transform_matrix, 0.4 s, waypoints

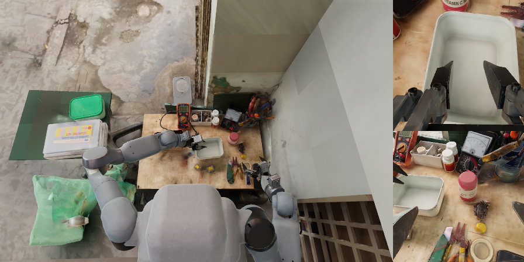R 295 -320 260, 78 25 -58, 29 -96 -2, 101. L 429 -85 111, 11 -69 -72, -98 -20 5, 34. Camera 60 -19 1337, 35 -1 -94, -2 -100 0
right matrix: 0.559 0.291 0.776 0.295 0.156 -0.957 0.245 -0.320 0.814 -0.016 -0.581 0.260; gripper: 0.101
left matrix: 0.174 -0.979 0.107 0.429 -0.696 -0.199 -0.690 -0.085 0.697 0.046 -0.716 0.111; gripper: 0.034

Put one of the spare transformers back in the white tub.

left matrix: 0.371 -0.906 0.205 0.346 -0.720 -0.420 -0.552 -0.049 0.587 0.057 -0.808 0.100; gripper: 0.048
